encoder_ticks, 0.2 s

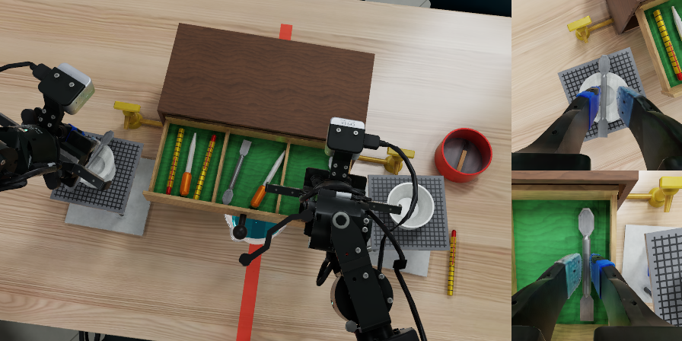R joints 9 9 -26 93 9 -28 -66, 321 -94 110, 50 -1 -86, -2 -100 0, 7. L joints -4 -47 4 104 -49 -10 68, 305 223 180, 46 -20 -86, -40 -92 0, 14. Camera 66 -31 899, 31 5 -95, 16 -99 0
2155,2152,1753,3102,2153,1734,1302,7,2007,1511,2096,3231,1494,1931,2822,14

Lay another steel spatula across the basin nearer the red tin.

2151,2152,1753,3101,2154,1734,1302,0,2007,1511,2096,3231,1494,1931,2822,13
